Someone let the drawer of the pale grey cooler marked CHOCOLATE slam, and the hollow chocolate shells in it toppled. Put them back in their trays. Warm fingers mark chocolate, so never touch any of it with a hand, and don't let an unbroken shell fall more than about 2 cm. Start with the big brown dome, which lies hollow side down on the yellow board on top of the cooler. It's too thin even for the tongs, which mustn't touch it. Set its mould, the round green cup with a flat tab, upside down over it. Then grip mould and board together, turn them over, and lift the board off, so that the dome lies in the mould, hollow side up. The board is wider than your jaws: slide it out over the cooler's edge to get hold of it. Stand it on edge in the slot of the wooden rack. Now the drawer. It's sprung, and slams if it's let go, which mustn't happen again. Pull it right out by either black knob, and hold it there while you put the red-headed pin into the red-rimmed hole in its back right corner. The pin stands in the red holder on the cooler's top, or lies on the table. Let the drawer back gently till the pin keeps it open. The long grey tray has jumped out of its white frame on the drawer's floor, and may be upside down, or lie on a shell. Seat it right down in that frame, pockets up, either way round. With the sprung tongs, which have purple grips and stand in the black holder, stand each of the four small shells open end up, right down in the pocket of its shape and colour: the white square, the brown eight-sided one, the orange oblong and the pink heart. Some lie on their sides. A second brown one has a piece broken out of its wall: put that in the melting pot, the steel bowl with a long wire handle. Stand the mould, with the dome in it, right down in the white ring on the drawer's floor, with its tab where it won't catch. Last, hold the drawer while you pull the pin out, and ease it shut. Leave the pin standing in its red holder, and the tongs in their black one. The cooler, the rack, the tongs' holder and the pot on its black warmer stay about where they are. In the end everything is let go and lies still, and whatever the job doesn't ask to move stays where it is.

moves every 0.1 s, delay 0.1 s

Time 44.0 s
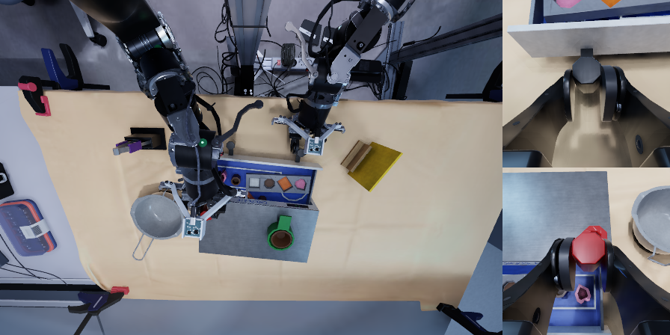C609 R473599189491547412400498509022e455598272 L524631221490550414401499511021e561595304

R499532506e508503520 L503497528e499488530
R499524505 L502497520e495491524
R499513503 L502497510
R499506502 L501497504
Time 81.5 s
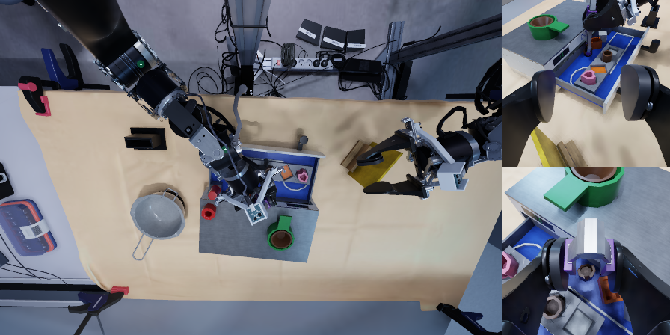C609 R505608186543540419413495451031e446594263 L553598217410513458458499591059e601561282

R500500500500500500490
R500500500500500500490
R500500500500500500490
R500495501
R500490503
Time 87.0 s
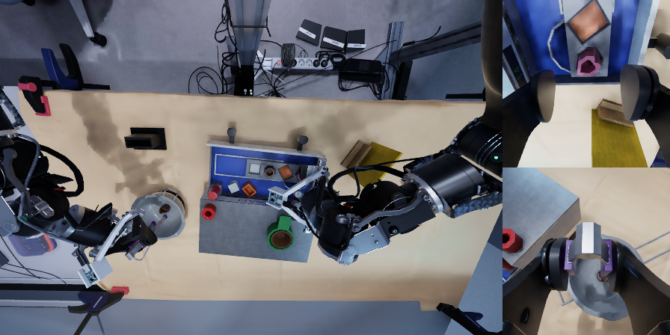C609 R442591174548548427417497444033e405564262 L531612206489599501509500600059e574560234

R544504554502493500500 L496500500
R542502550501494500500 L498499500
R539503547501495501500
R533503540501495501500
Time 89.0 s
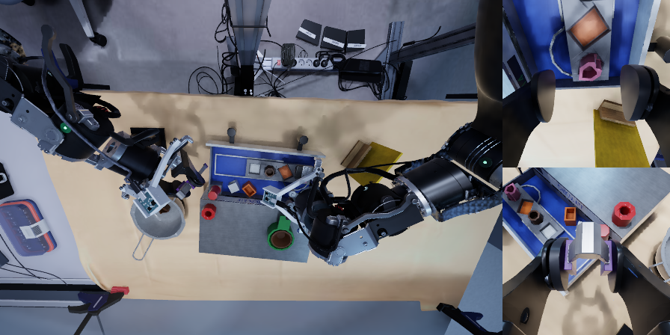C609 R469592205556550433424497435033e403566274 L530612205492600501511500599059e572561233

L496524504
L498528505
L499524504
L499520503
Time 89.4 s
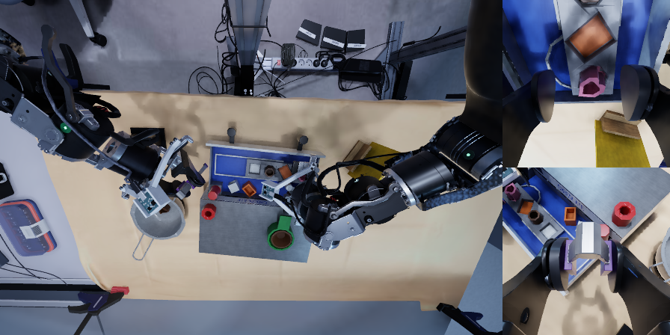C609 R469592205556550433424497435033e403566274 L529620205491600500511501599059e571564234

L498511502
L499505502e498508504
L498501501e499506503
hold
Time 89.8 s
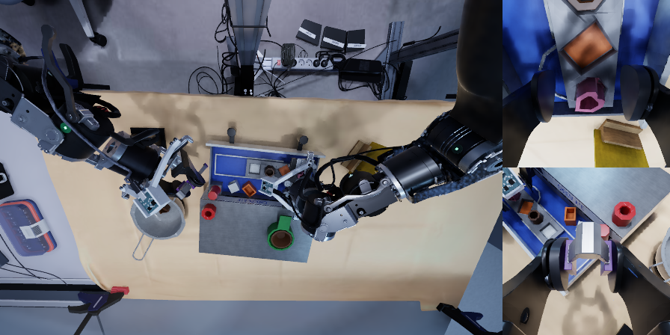C609 R469592205556550433424497435033e403566274 L529624206491600501511500599059e570567235

hold
hold
hold
hold
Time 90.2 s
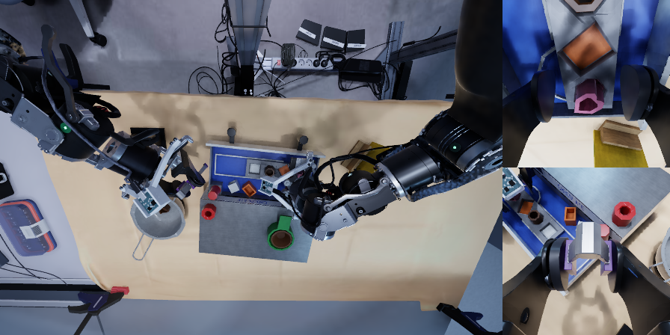C609 R469592205556550433424497435033e403566274 L529624206491600501511500599059e569568235

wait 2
L500501501
L500502502
L499502502500501500478
L499501502500501500478
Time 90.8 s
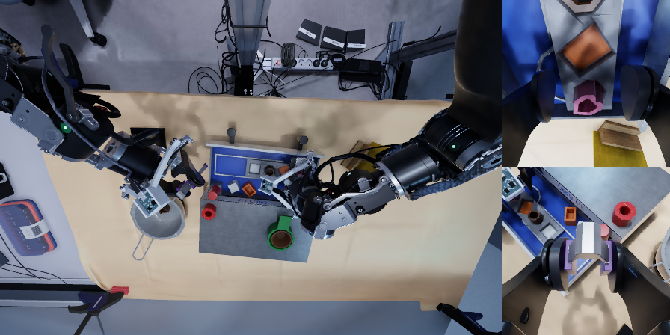C609 R469592205556550433424497435033e403566274 L529625206491600501511500599055e569568236

L500500501500500500488
L500500501500500500489
L499500501500500501489
L499500501500500501489
L497496502
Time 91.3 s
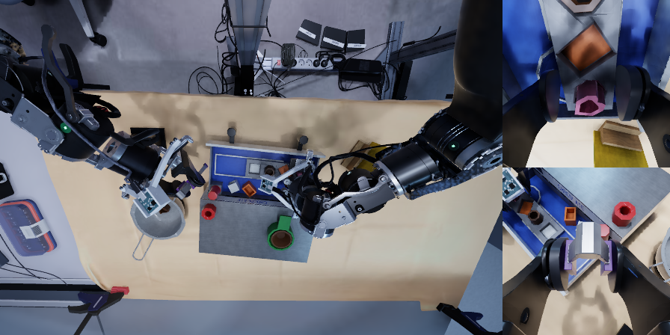C609 R469592205556550433424497435033e403566274 L529625206491600500512501599049e569568236

L494491502
L483492503501500503490
L473495505502501505490
L468498504501501504490
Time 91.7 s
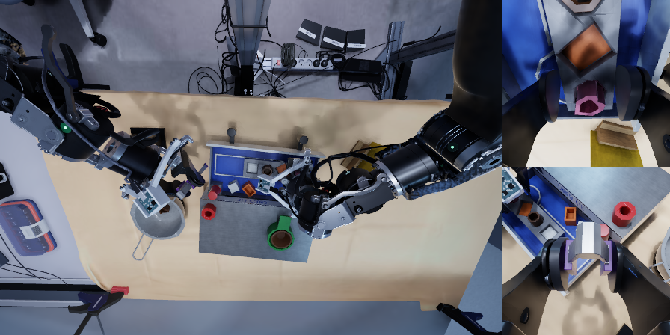C609 R469592205556550433424497435033e403566274 L526623207490599501511500599049e568568235

L469499503
L470501502
L471503502
L477503502
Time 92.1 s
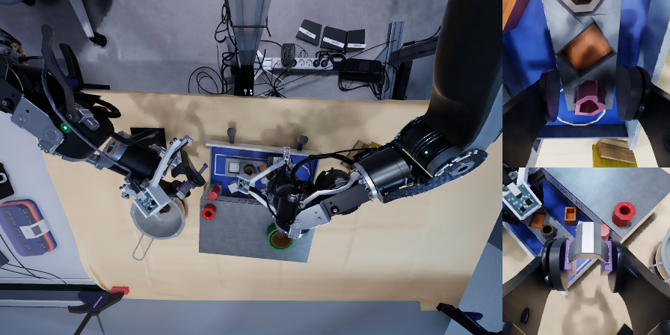C609 R469592205556550433424497435033e403566274 L514623208486599502511500599049e561570233

L483502501
L492501499
L497500499
hold
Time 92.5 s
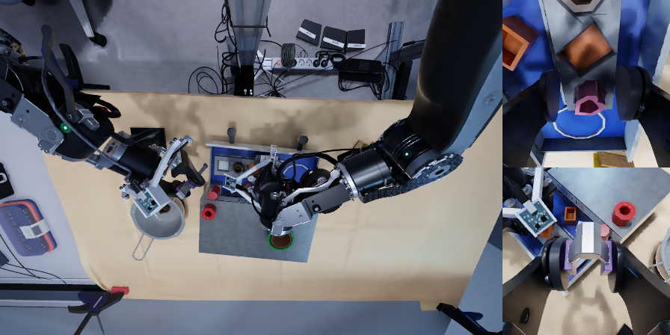C609 R469592205556550433424497435033e403566274 L509624209486599502512499599049e556571231

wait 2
L502504498
L503507496
L502508498
L500507500
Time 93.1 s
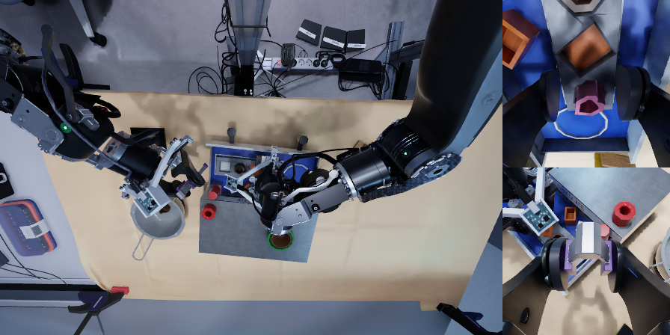C609 R469592205556550433424497435033e403566274 L510625208487599501511500599049e556571232

L500505501
L500504501e499506504
L501502501e499505503
L500502501
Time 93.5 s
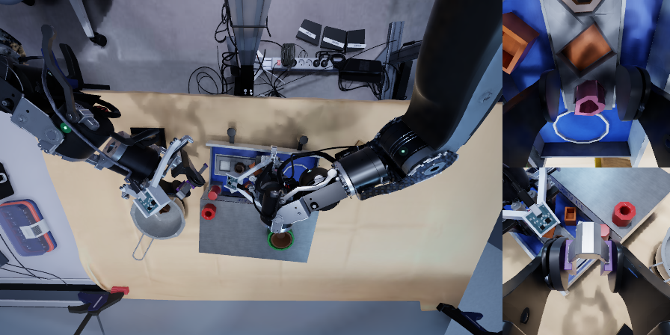C609 R469592205556550433424497435033e403566274 L509626208486599501511500599049e556572232

hold
hold
hold
L501501500500500499514
L501501501500500499510
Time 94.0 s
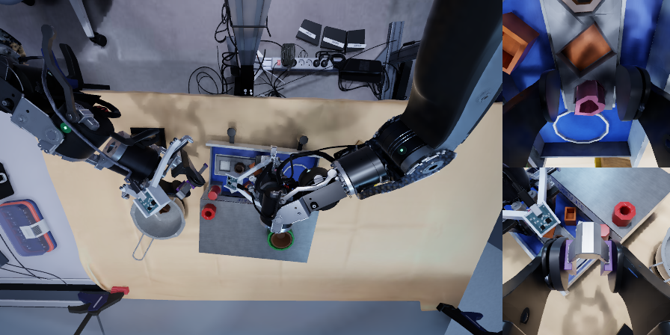C609 R469592205556550433424497435033e403566274 L509626208487599502511500599051e556573232

L500500501500500500506
hold
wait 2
L501491500
L501481500
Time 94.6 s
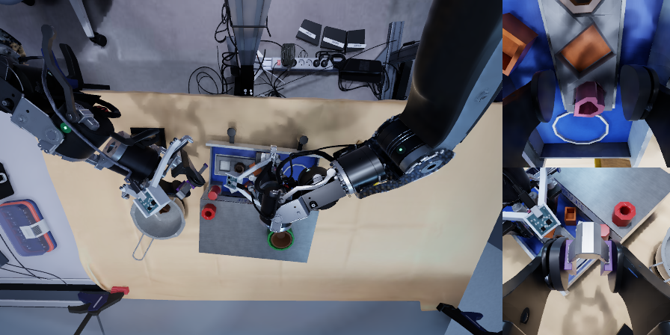C609 R469592205556550433424497435033e403566274 L509626208487599502511500599059e556573233

L505469500498498506500
L512460500497496511500
L529466499496492520500
L541474498495488526500
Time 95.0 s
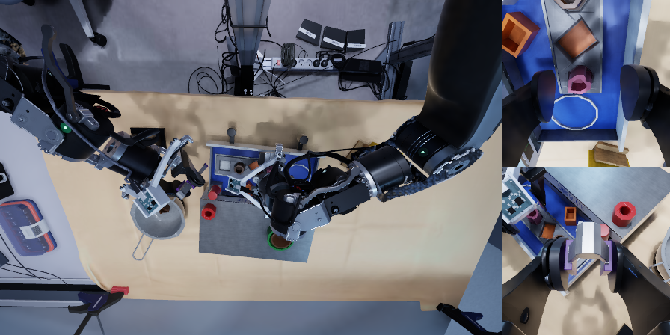C609 R469592205556550433424497435033e403566274 L510616211475597500509502600059e564570235

L551481501495486528500
L553486505496486527500
L553486506497486527500e554484560
L553487507498486526500e545478557
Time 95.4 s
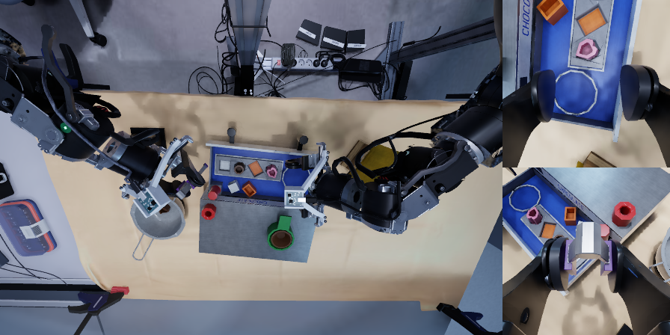C609 R469592205556550433424497435033e403566274 L524608211437577487492510599059e586568253

R506501497499501499500 L554487507497486525500
R513503494498502499500 L553487506497486526500
R527507490498505498500 L549489508498488525500
R537508485497507496500 L546491508499489524500
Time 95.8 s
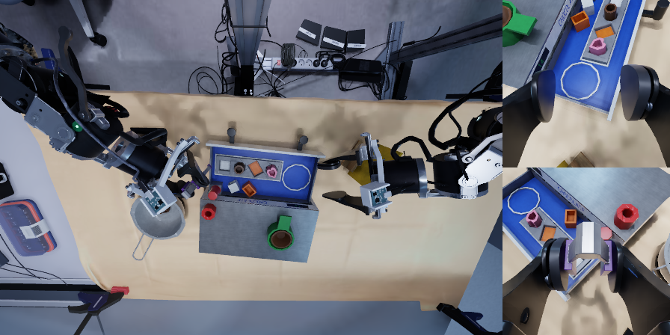C609 R472593204553549431422496437033e406570273 L539601213415544472473509596059e599562271

R546508483496507494500 L538493507499490520500e509485516
R547509482495507494500 L531495505500492516500e506487508
R543508486496506495500 L522496504500495510500
R536507488497505496500 L516495500499496507500
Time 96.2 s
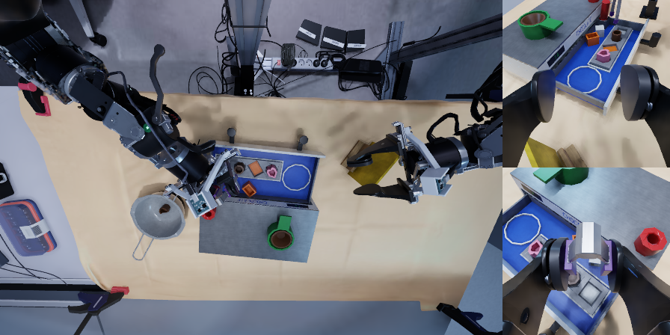C609 R486597198547542422415496447033e420583267 L550598215410518461460501592059e602558278

R525504491498503497500 L508498501499498503500
R517503493499502498500e525514501 L504500500
R508501495e516510504
R504502499 L501498499e502495497
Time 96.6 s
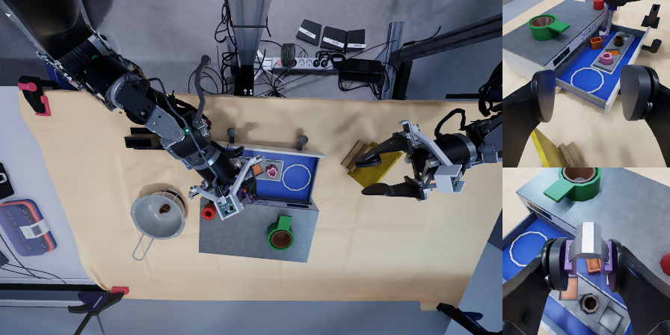C609 R495599194545538419413497451033e430589264 L553598216410513459458499591059e602557278

L501498499e502495497
L501497498
R498501499 L502495497
R498501499 L501498499
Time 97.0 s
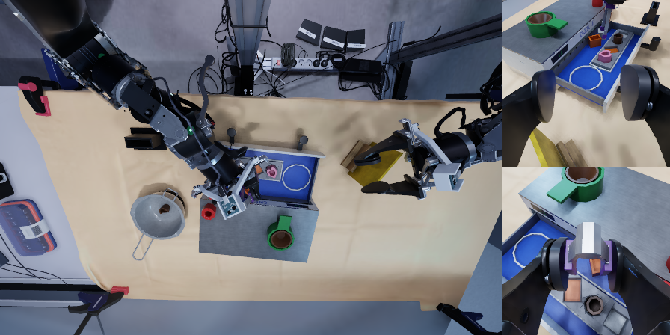C609 R496599194545538419413498451033e432590265 L553599216410514459459499591059e602556278

hold
hold
hold
hold
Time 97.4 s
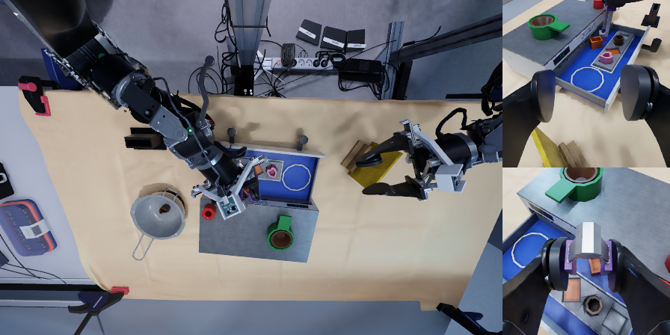C609 R496599194545538419413498451033e432590265 L553598216410514459458499591059e602556278

R500503497
R500505493500501501500
R500506492
R501504491499501500500
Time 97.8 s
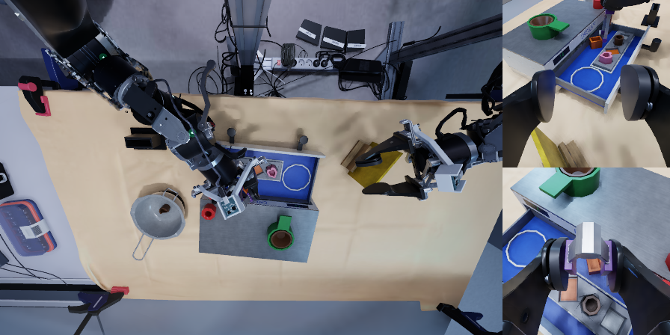C609 R495602193543540419412498452033e433590265 L553598216410514459458499591059e602556278

R501505492e509505502
R501505492e509505503
R501507494
R501508495
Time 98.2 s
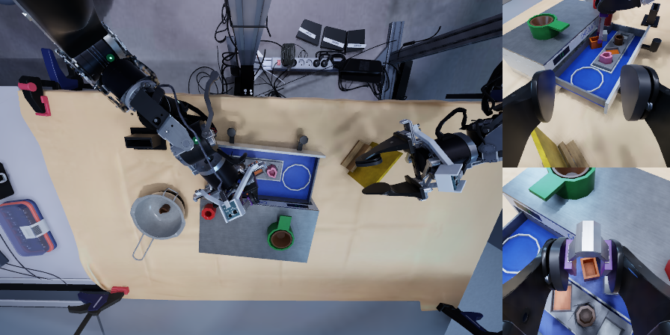C609 R495604190543539418412496453033e435591265 L553598216410514459458499591059e602556278

R501506495
R501505496
R501502498
hold
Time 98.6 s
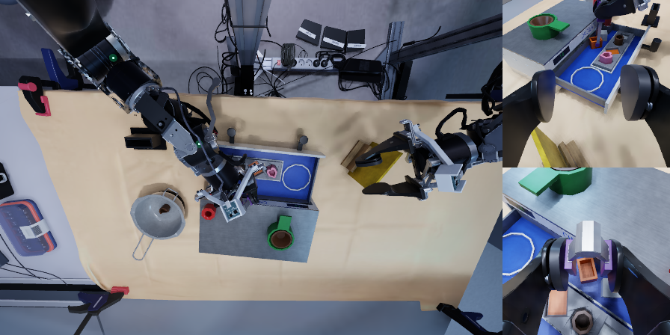C609 R495607188542539418412496453033e436592265 L553598216410514459458499591059e602556278

R502498500
R502498500
R501499500
R501499500
hold
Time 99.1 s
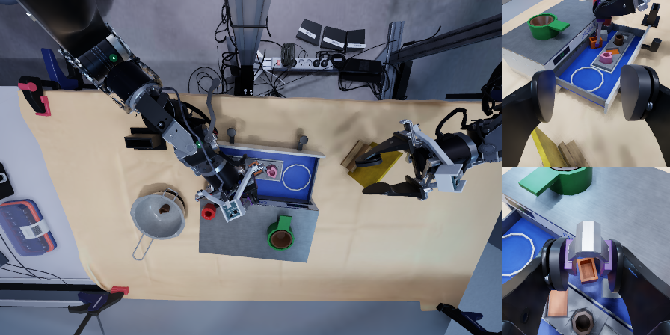C609 R495607188542539418412497453033e436592265 L553598216410514459458499591059e602556278

hold
hold
R501499499499500499500
R502499498498499498500
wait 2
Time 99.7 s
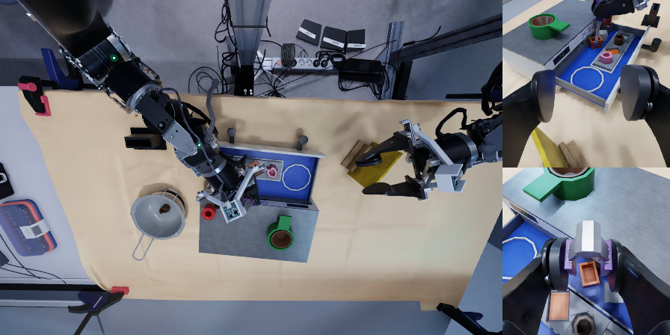C609 R496606188544537418412497452033e436592265 L553598216410514459458499591059e602556278

hold
hold
R499500501500500500484
R500500500500500500484
